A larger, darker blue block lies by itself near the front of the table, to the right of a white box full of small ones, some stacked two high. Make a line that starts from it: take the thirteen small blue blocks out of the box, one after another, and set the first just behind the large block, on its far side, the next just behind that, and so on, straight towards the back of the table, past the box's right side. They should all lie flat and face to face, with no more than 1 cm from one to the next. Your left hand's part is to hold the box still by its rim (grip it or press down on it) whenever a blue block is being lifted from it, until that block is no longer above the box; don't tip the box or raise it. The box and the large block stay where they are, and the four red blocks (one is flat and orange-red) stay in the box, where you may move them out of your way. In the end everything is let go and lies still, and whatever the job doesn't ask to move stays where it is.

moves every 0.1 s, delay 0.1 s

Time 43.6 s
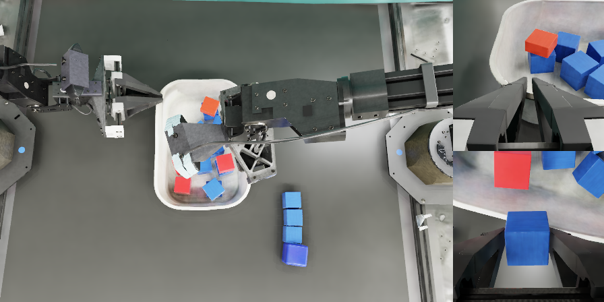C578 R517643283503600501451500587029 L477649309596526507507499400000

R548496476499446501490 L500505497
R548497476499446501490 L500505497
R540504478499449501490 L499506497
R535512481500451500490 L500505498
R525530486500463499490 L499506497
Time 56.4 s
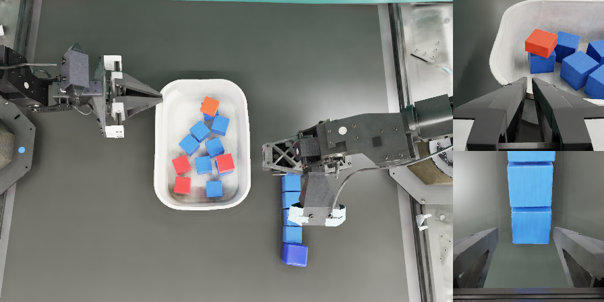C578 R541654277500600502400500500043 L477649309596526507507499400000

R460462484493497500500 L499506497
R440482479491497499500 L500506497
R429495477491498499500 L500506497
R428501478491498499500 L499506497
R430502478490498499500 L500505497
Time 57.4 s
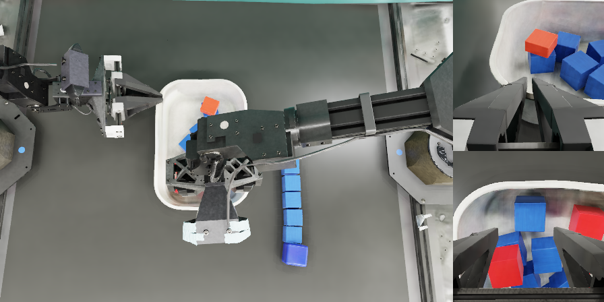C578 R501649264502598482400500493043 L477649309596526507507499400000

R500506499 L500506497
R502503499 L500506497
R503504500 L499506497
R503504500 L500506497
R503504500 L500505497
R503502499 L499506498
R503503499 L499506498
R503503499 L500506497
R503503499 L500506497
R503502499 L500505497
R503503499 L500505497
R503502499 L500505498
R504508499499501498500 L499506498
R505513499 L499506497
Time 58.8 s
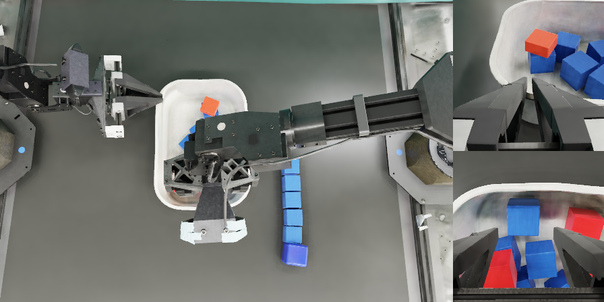C578 R500651264501598482400500493043 L477649309596526507507499400000

R506518500499502498500 L500505497
R507519500499503498500 L500505497
R506524500 L500506497
R505530500 L500506497
R504527499 L500505497
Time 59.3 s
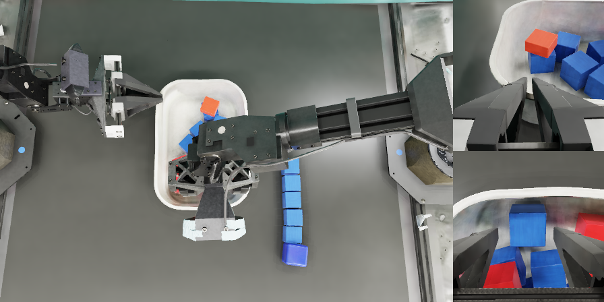C578 R501659264502598481400501495043 L477649309596526507507499400000

R504521499 L500506497
R504512499500500499474 L500505497
R504507499500500499474 L500505497
R504505499500500499485 L500506497
R504506499500500499489 L500506497
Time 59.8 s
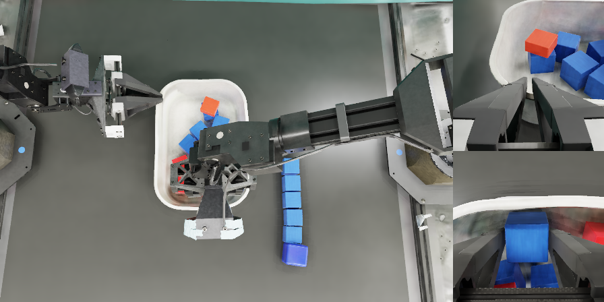C578 R501663264501598481400501496029 L477649309596526507507499400000

R503496499500500499489 L500505497
R502488499500500499489 L500505497
R502461499 L500505497
R499435498 L500506497
R503433501 L499506498
R509447504 L500505498
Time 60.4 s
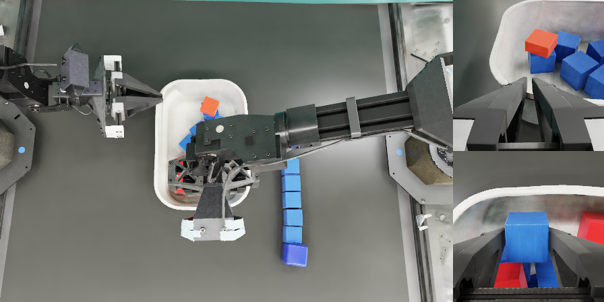C578 R502649264504598481400503495029 L477649309596526507507499400000

R528470516 L500506498
R545483527500502502490 L499506497
R563493537 L500505497
R572496541 L500506497
R572503539500502501490 L500505497
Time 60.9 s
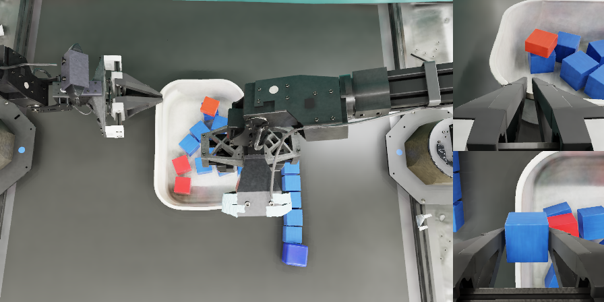C578 R522641276502598481400501496029 L477649309596526507507499400000

R569510535 L500505497
R551529523500502500490 L500506497
R535546514 L499506498
R518544502 L499505498
R510535496 L500506497
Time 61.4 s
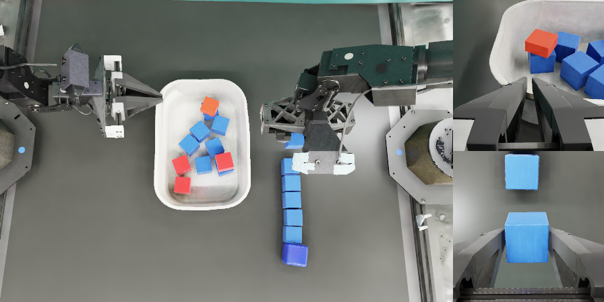C578 R540652287499598482400499498029 L477649309596526507507499400000

R507521496 L500505497
R506512496 L499506497
R506507496 L499506498
R506506497 L499506497
R506506496 L500506497
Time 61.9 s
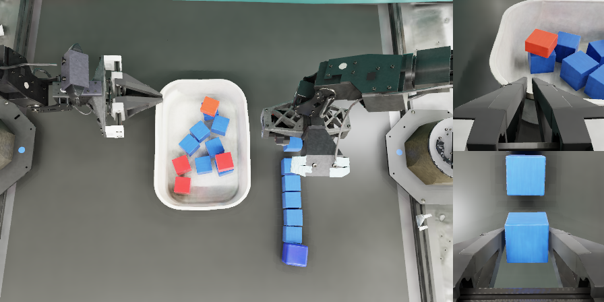C578 R540655287499598482400498499029 L477649309596526507507499400000

R506506496 L499506497
R506506496 L500506497
R506506496 L499506497
R506506496 L500505497
R506506497 L500505497
R506506496 L499506497
R504505497 L499506498
R504504497 L500505497
R504504498 L499506497
R504504497 L500505497
R504504497 L500505497
R504504497 L500505497
R504504497 L500505498
R504504497 L499506498
R504504497 L500506497
R503503497 L500506497
R503503497 L500505497
R503502497 L499506497
R503503498 L499506497
R502503498 L500505497
R502503498 L499506497
R502502498 L499506498
R502502498 L499506498
R502502498 L500505497
R502502498 L500505497
R502502498 L500506497
R502502498 L499506497
R502502498 L500505497
R502508495499500499490 L500505497
R501514492 L499506497
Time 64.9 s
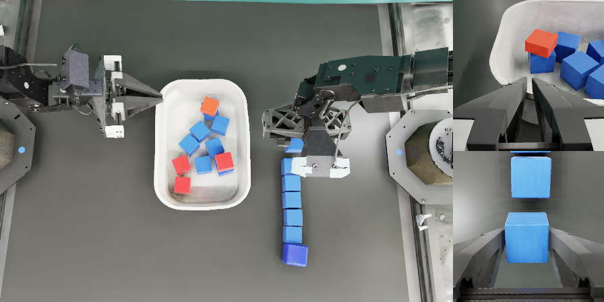C578 R541657286500598481400500499029 L477649309596526507507499400000

R501518492 L499506497
R502520492 L500505497
R502516494 L499506497
R503513495 L499506498
R502508496500500499515 L500506497
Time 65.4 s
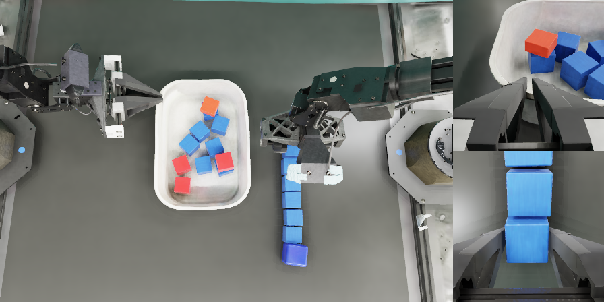C578 R541663284500598481400500499029 L477649309596526507507499400000

R502505497500500499515 L500506497
R503504497500500499511 L500505497
R503503498 L499505498
R502495497 L500505497
R501486498 L500505497
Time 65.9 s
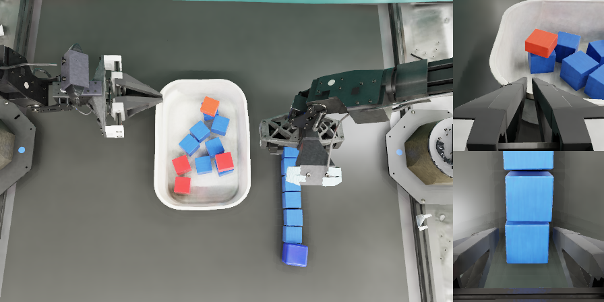C578 R541664284500598481400500499043 L477649309596526507507499400000

R496460498501504500500 L499506497
R490438498501508501500 L500505497
R475443495504521501500 L499506497
R462458494506533500500 L499506497
R446478490507541499500 L499506498
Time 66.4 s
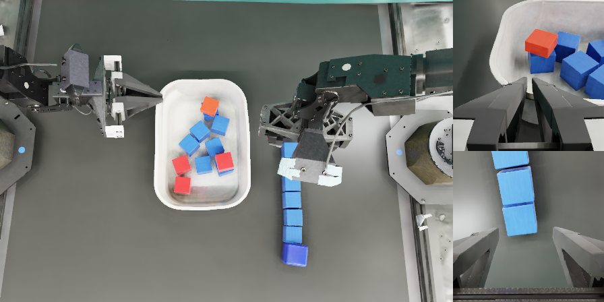C578 R535646283498599485403502526043 L477649309596526507507499400000

R435490489507544498500 L500505498
R428497489507545497500 L500505497
R427498489507545496500 L500505497
R433497489506545496500 L500505497
R439496489505544496500 L500505497
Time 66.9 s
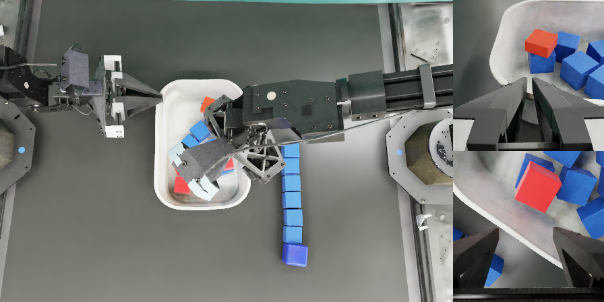C578 R505646281499600498448502585043 L477649309596526507507499400000

R456501493503533497500 L500505497
R471507496502523498500 L499506498
R484512498501512500500 L499505498
R491513498501505502500 L500505498
R494506498501501503500 L500505497
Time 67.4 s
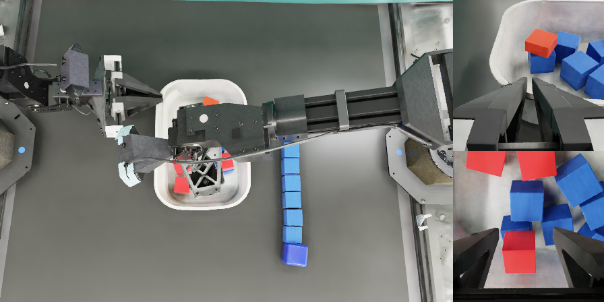C578 R494651280504600500480501598043 L477649309596526507507499400000

R496500498 L500505497
R498498498 L499506497
R498496499 L500505497
R499496498 L499506497
R499496498 L499506497
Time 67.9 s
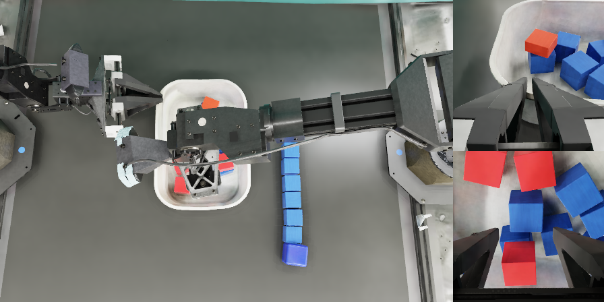C578 R493652279503600501481500598043 L477649309596526507507499400000

R499496499 L500506498
R499496499 L500505498
R499496499 L499506497
R499496499 L499506497
R499496499 L500505497
R499496499 L499506497
R500498499 L499506497
R499496499 L500506497
R499497499 L500505497
R499497500 L499506497
R499497500 L500505497
R501506500 L500505497
R503514500 L500505497
R503522500 L499506498
R502526500 L499506497
R501523501 L500505497
R501520499 L500505497
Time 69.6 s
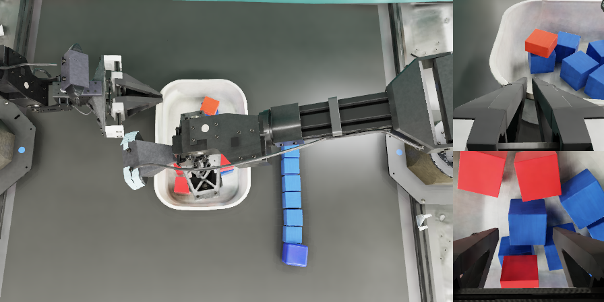C578 R494660279501600501481500598043 L477649309596526507507499400000

R501512499500500499475 L500506497
R501508500500501499475 L499506497
R501505500500500499486 L499505498
R501506500500500499489 L499505498
R500497500500500499489 L500506497
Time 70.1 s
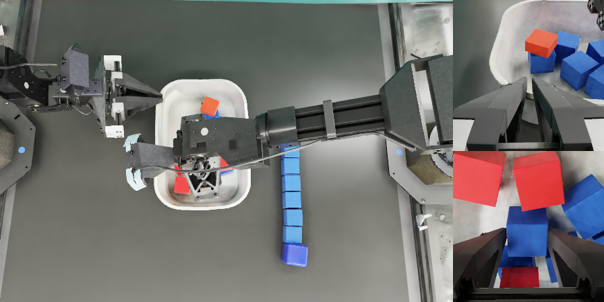C578 R494662279502600501481500598029 L477649309596526507507499400000

R499488500500500499489 L500506497
R499461500 L500505497
R497437500 L499505498
R503438503500492503490 L500506497
R510451506500483503490 L500506497
R532472515499466503490 L500505497
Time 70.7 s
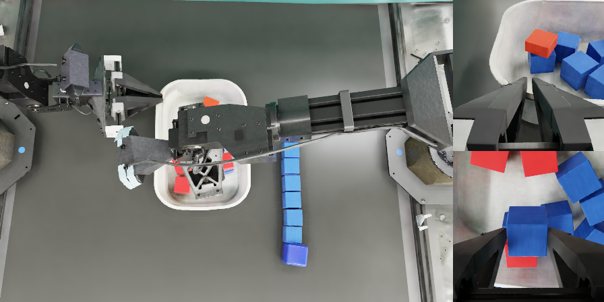C578 R496645279503600501471500596029 L477649309596526507507499400000

R553486524499455501490 L500505497
R569492533500449501490 L500506497
R576496537500448501490 L500506497
R576502535500448501490 L499506497
R574509533499448500490 L499506498
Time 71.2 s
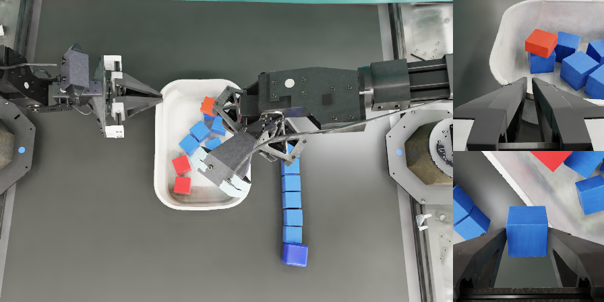C578 R524641289501600502410500543029 L477649309596526507507499400000

R556529524500458499490 L499506498
R540547516500468499490 L500506497
R522545506499483499490 L500506497
R511534501499494499490 L500506497
R505521500 L500505497
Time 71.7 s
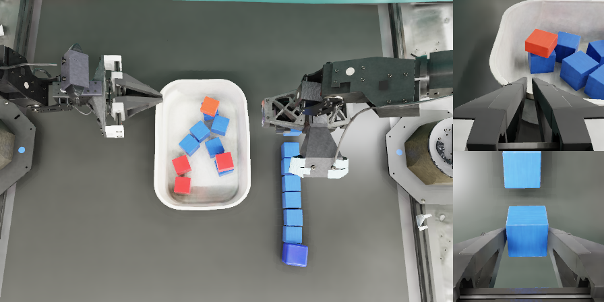C578 R540653295498600503400498498029 L477649309596526507507499400000

R504513500499501497490 L500505497
R505508500499501497490 L499506497
R504507500499501497490 L499505498
R505507501499501497490 L499506498
R504507501 L500505497
R504506500 L500505497
R504507500 L500506497
R504506500 L500506497
R504507501 L500505497
R504507501 L500506497
R504507501499501497490 L499506497
R504506500 L500505497
R506512498 L500506497
R507518496 L499506498
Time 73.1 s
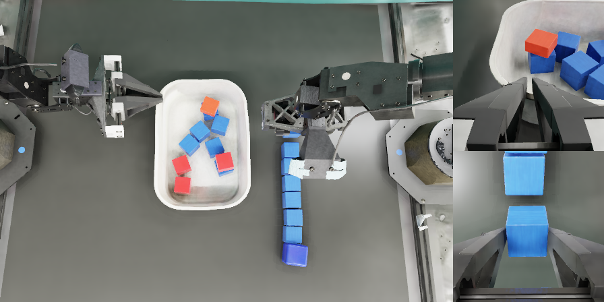C578 R541655295498600503400498498029 L477649309596526507507499400000

R507523495 L499506498
R505524495 L500505498
R504521495 L500506497
R505517496 L500506497
R505512497499501498516 L500505497
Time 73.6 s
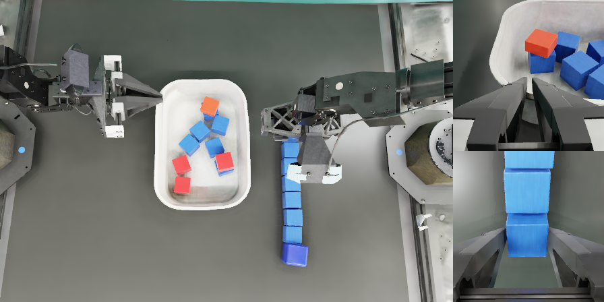C578 R541662293498600503400498499029 L477649309596526507507499400000

R505509498499501498516 L500505497
R505508499499501497512 L500505497
R505508498499501497500 L500505497
R504498499 L500505497
R502488499 L500505497
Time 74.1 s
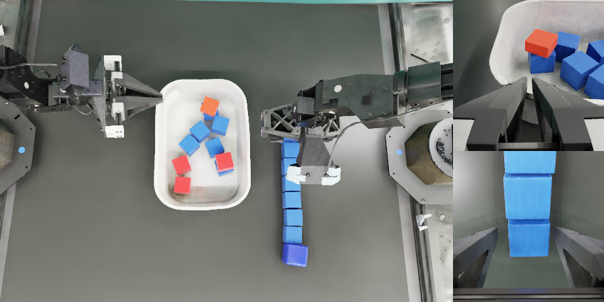C578 R541662293499600502400499499044 L477649309596526507507499400000

R495463499500504498500 L499506497
R486441498500507499500 L500506497
R462450496500516499500 L500505497
R442468494499523500500 L500505498
R426488492499527499500 L500506497
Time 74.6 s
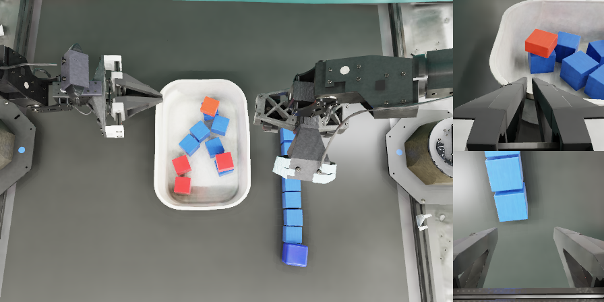C578 R530644292500600503402499518044 L477649309596526507507499400000

R417498491499528499500 L500506497
R414502491499528499500 L499506497
R414503490499528499500 L499505498
R431508492500525499500 L500505498
R447514494500521499500 L500506497
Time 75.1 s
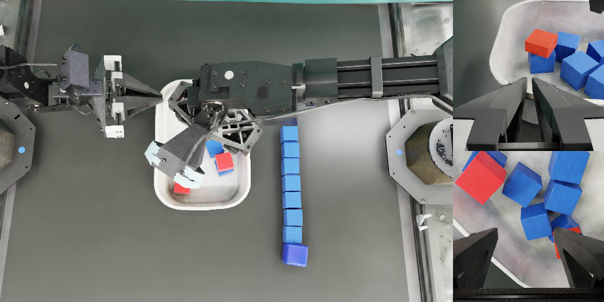C578 R495644290502600502420500560044 L477649309596526507507499400000

R470519497500512500500 L500506497
R485521499499505500500 L500506497
R493514499 L500505497
R495505500 L500505497
R496500500 L500506497
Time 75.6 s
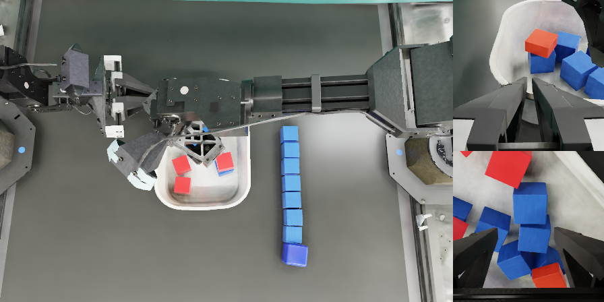C578 R488652289503600502426501568044 L477649309596526507507499400000

R497499500 L499506498
R498500499 L499505498
R497499499 L500505497
R497499499 L500505497
R497499499 L500505497
R498499500 L500505497
R497499499 L500505497
R497499500 L499506498
R498499499 L499506497
R497499500 L499506497
R498509499500501502500 L500506497
R497519500 L499506497
R499529500 L499506498
R500533499 L500506497
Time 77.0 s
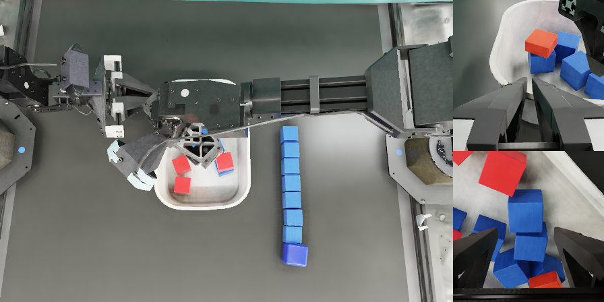C578 R486656289501600502427499568044 L477649309596526507507499400000

R501528500 L500506497
R501521499 L500505497
R501512500499501499473 L499506497
R501507500499501499473 L500505497
R502505499499501499485 L499506497
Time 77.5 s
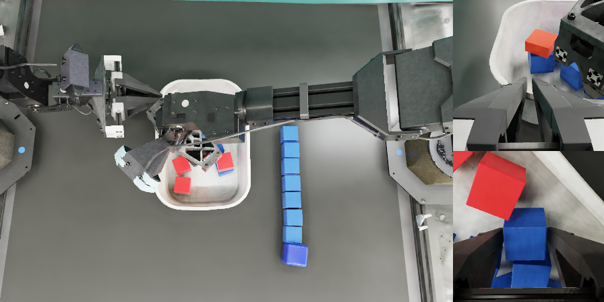C578 R486663289501600502427499568029 L477649309596526507507499400000

R501504500500501500489 L499506498
R500496499500500500489 L500506497
R500488499500500499489 L500505497
R503462501499499499490 L500505497
R503437501499497501490 L499506498
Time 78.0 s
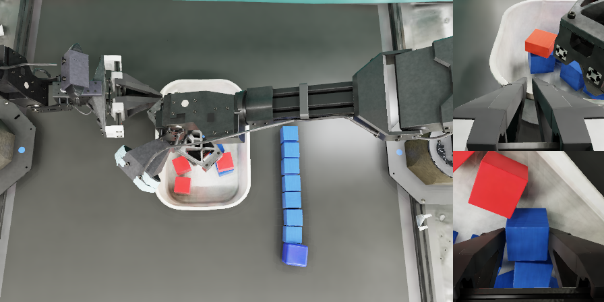C578 R488661289504600502427502569029 L477649309596526507507499400000

R518433507499489503490 L499506498
R534443513499483503490 L500506497
R556468521500478502490 L500505497
R571485528500476501490 L499506497
R578493530500474501490 L500506498
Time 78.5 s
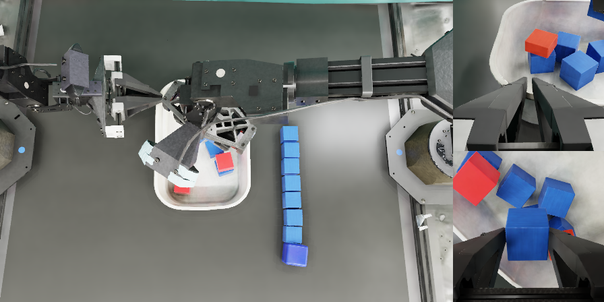C578 R505642293502600502410501544029 L477649309596526507507499400000

R580497531500474500490 L500506497
R577505527499475500490 L500505497
R573513525499475500490 L499506497
R554532518500481499490 L500505498
R538548511500487499490 L500505497
